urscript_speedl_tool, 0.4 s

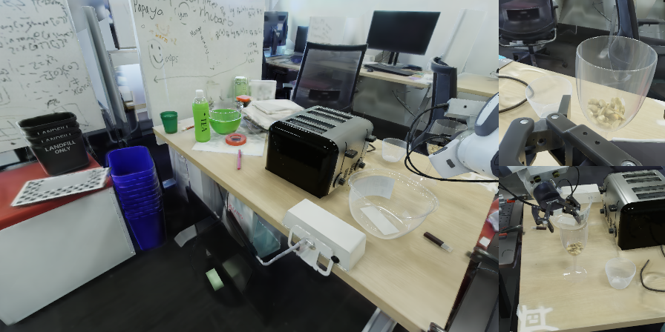R 594 298 638, 41 30 86, 90 0 -43, 88. Camera 468, 2 54 84, 100 -3 0

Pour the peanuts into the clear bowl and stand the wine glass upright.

speedl(in_tool([0.000, 0.001, 0.075, 0.00, 0.00, 0.00]), a=5)
rq_move(1)
